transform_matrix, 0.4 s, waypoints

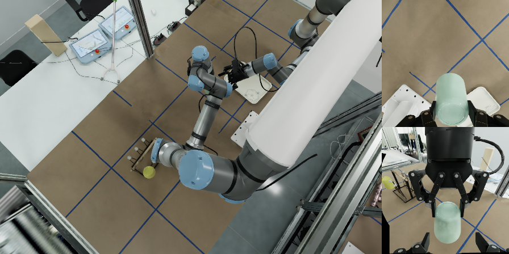R 368 -5 303, 57 54 -62, 69 -72 1, 88. L 398 36 309, -19 -18 -97, 69 -72 0, 60. Camera 102 594 1463, 18 -23 -96, -78 -63 0
right matrix: 0.445 0.693 0.568 0.368 0.434 -0.721 0.540 -0.005 0.783 0.006 -0.622 0.303; gripper: 0.088
left matrix: 0.697 0.692 -0.189 0.398 0.668 -0.722 -0.178 0.036 -0.260 -0.002 -0.966 0.309; gripper: 0.060

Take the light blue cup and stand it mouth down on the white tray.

right matrix: 0.446 0.693 0.567 0.365 0.426 -0.721 0.546 -0.002 0.787 -0.002 -0.616 0.306
left matrix: 0.697 0.692 -0.188 0.398 0.668 -0.722 -0.179 0.035 -0.260 -0.001 -0.966 0.309; gripper: 0.019
